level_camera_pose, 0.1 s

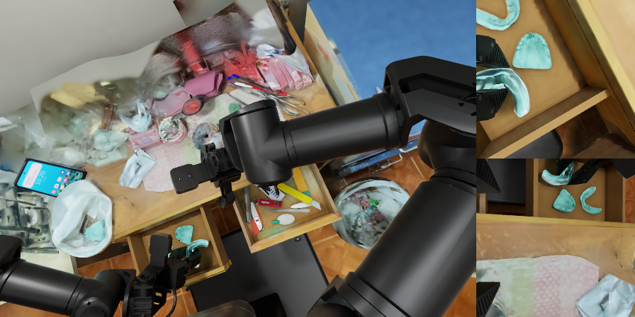R -190 714 62, -41 90 -16, -37 -1 93, 108. L -285 826 -148, 3 98 18, 99 -1 -14, 28. Camera 769, -16 97 17, 99 16 0
R452678265459590484463499593108 L429707213503598518599499486028

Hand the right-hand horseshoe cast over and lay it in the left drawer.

R452678265459590484463500593108 L428710212503598517599500486000
